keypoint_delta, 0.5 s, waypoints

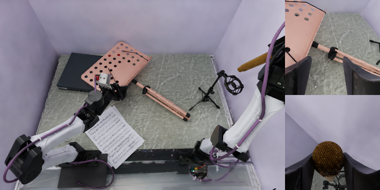R 486 392 422, 74 13 66, 59 36 -72, 47. L -93 723 483, 44 8 89, 86 -32 -40, 54. Camera 959, 2 86 51, 100 -2 0

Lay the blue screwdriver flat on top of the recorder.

R520526497537546451482511511 L463524474433556536434555484
